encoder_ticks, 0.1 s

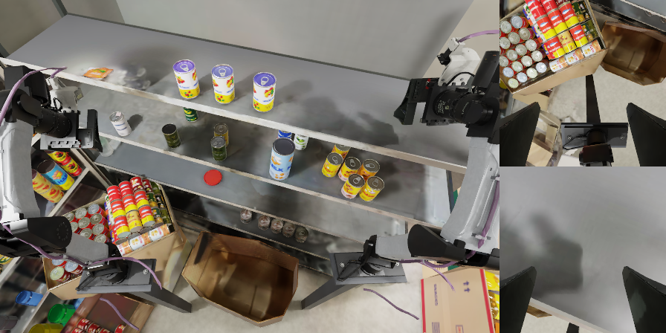R joints -16 75 117 -76 -15 -9, 272 -436 737, 84 3 -54, 3 -100 0, 87. L joints 10 84 110 -87 6 9, 271 438 626, 48 -1 -88, -1 -100 1, 87. Camera -187 -7 1199, 55 -2 -83, -3 -100 0
1871,2900,3384,1180,1881,1941,87,2163,3008,3296,1056,2111,2155,87

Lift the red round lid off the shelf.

1871,2900,3384,1180,1881,1941,87,2118,2983,3190,1152,2082,2113,87
